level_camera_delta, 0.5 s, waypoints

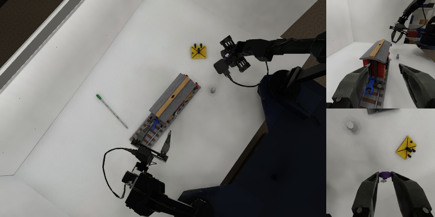R 265 1182 472, -20 96 20, -59 -28 75, 26. L -14 1135 161, 46 8 89, 89 -4 -46, 69. Camera 1280, 0 98 21, 100 0 0

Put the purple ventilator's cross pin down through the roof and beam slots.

R434441443490524568474 L500500500500500500501
